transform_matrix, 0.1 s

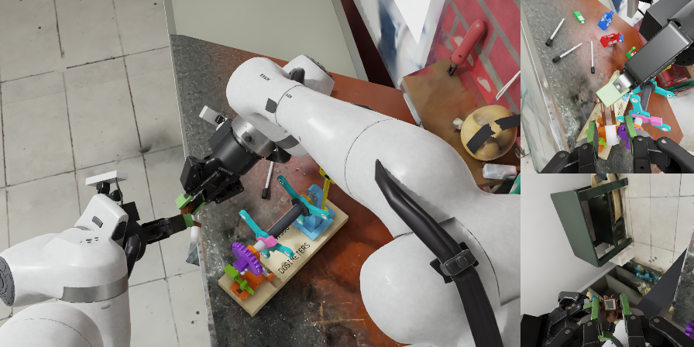R 540 60 229, -25 76 -61, -10 -64 -76, 27. L 503 83 236, 39 -69 -61, -27 -71 64, 36. Camera 2 62 1208, 50 -13 -86, -25 -97 0
right matrix: 0.964 -0.098 -0.248 0.540 0.129 -0.642 0.756 0.060 -0.233 -0.760 -0.606 0.229; gripper: 0.027
left matrix: 0.881 -0.271 0.387 0.503 0.086 -0.715 -0.694 0.083 0.465 0.645 -0.607 0.236; gripper: 0.036

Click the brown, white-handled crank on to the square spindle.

right matrix: 0.964 -0.099 -0.248 0.540 0.128 -0.643 0.755 0.060 -0.234 -0.760 -0.607 0.229; gripper: 0.000
left matrix: 0.878 -0.281 0.387 0.509 0.080 -0.711 -0.698 0.077 0.472 0.644 -0.602 0.228; gripper: 0.037
